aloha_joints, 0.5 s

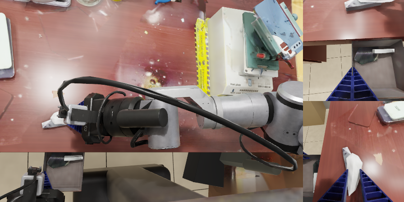R joints -53 -12 85 -86 -34 35 -79, 209 219 23, 5 71 -70, 100 -8 -1, 26. L joints 59 26 -13 -112 15 4 92, 64 285 -26, 62 -6 -78, -9 -100 0, 2. Camera 154 199 710, 14 -29 -95, -4 -96 28
[1.028, 0.461, -0.235, -1.960, 0.259, 0.065, 1.602, 0.02, -0.922, -0.203, 1.478, -1.500, -0.599, 0.619, -1.384, 0.26]

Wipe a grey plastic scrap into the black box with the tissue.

[1.028, 0.461, -0.235, -1.960, 0.259, 0.065, 1.602, 0.00, -0.912, -0.211, 1.495, -1.525, -0.587, 0.623, -1.389, 0.15]
